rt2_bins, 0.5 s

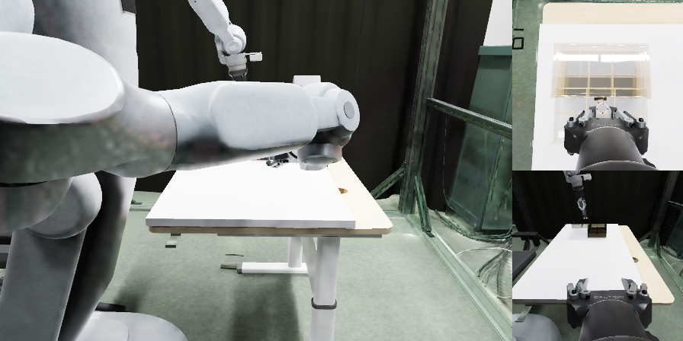R 406 78 168, 0 87 -50, 100 0 0, 72. L 288 716 140, 17 0 -99, -1 -100 0, 27. Camera 329 -678 403, 0 95 -31, 100 1 1

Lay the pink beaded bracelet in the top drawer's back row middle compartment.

0 128 128 128 128 128 128 74 132 129 108 128 128 128 215
